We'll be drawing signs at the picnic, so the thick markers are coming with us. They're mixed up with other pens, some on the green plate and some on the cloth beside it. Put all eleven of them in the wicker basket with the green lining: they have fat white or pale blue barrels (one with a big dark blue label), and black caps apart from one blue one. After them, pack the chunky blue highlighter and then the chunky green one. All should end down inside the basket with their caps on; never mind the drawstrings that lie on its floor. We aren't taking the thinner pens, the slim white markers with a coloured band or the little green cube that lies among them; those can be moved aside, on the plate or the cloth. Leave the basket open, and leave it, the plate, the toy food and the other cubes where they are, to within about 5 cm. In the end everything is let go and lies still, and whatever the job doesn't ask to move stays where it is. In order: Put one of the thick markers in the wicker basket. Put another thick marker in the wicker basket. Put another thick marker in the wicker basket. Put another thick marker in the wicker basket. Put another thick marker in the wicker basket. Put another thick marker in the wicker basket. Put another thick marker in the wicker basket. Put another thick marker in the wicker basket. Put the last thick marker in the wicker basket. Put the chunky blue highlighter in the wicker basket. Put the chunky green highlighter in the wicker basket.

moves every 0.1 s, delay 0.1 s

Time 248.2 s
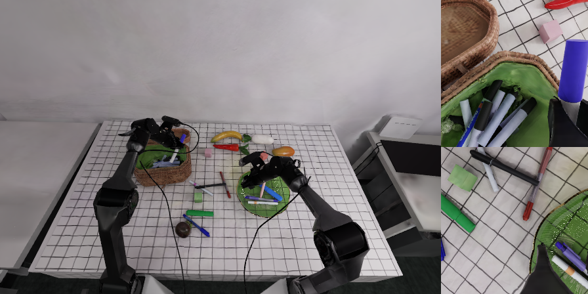C551 R531685356467592521579515560037 L456678396536587533584486448015

R554522510492494485500 L469536495497514515490
R554523510492494486500 L474539490495512513490
R552523508492494487500 L477539488493511511490
R539520505493497491500 L481528491495508508490
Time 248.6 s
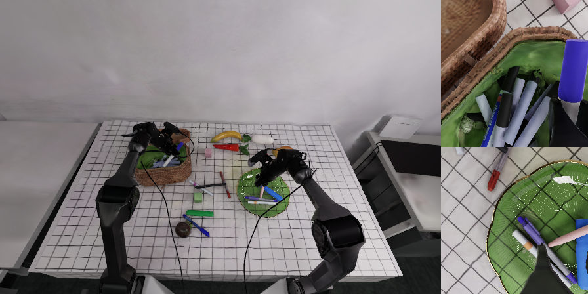C551 R546688359479597514573505569037 L451689394529592525577493436015

R533520504493499493500 L483520494497505507490
R531520504494500494500 L484516495497504506490
R526518502494501495500 L485511496498503505490
R523518502495502496500 L486511497498503505490
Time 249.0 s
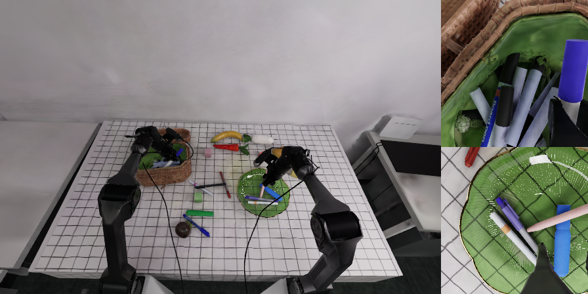C551 R554690361486598511568502573037 L449696392526594519574493433015

R521517501495502497500 L487511496498503504490
R521518501495503497500 L487512496498504504490
R521519501495503497500 L487512496497504504490
R518517501495504498500 L488509496498503504490
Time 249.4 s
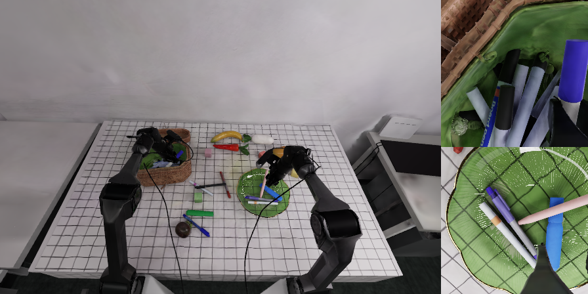C551 R557692362488599510566500575037 L449699392526595517573492432015

R517517501495504498500 L488508496498503504490
R517517501495504499500 L487506497499503504490
R517517500495504499500 L488506497499503504490
R517518500495504499500 L488508497498503504490
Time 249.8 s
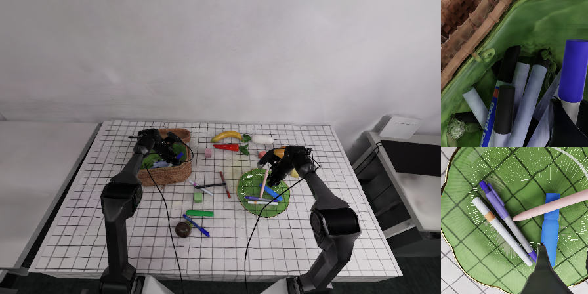C551 R559693362490599509565500576037 L449702392525596515573491432015

R516519500496505499500 L489509497498503504490
R515519500496505499500 L489507497498503503490
R514517499496505499500 L489504498499503503490
R513517498496505499500 L489500499500503503490
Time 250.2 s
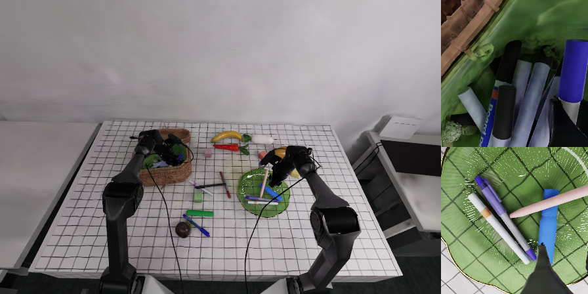C551 R561694362490599508564500577037 L449705391524596512573490432015

R512516498496505500500 L489499499500502503490
R512516498496505500500 L489500499500502503490
R512516498496505500500 L489500499500502503490
R511516498496506499500 L490500499501502503490
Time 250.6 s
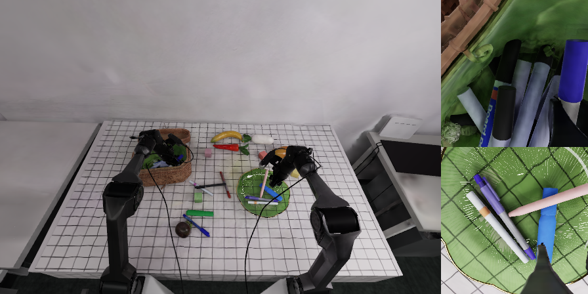C551 R562695362490599508564500577037 L448705391524596512572490431015

R508514498497505499500 L493500499
R505508499498503500500 L494500499
R503504500 L495500499
L496500499
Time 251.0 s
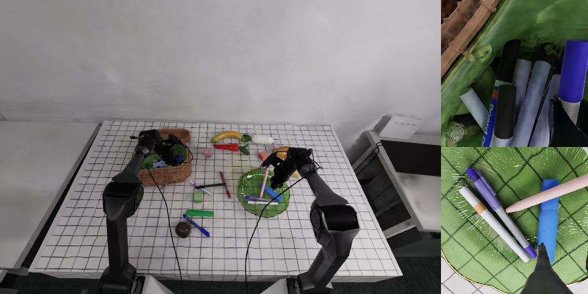C551 R564698362491599505567502574037 L448705391523597512571492430015

L497500499
L497500500
hold
hold
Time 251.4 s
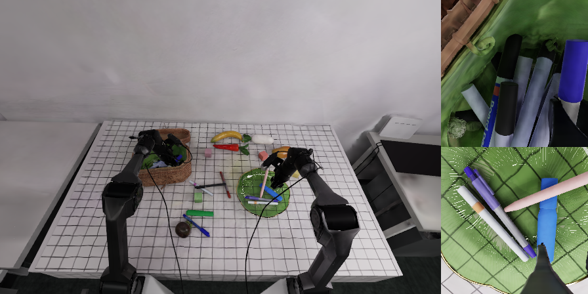C551 R564699362491599505567502574037 L447705391523597512571492430015

hold
hold
hold
hold
R498512500501500499500 L500500500500500500517
